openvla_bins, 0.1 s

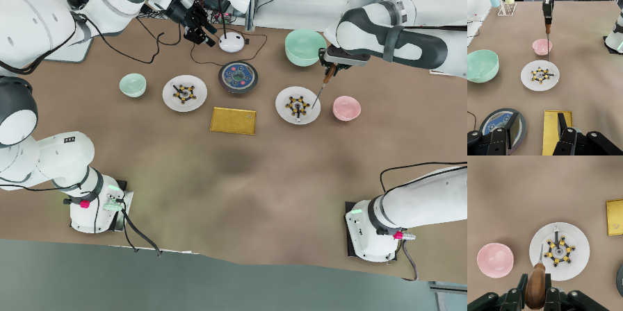R 342 -295 925, 0 39 92, -98 -17 7, 24. L -69 -380 844, 69 33 64, -7 91 -40, 49. Camera 1044, 1 -40 -92

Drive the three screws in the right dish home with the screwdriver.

128 128 128 128 128 128 0 128 128 128 128 128 128 139
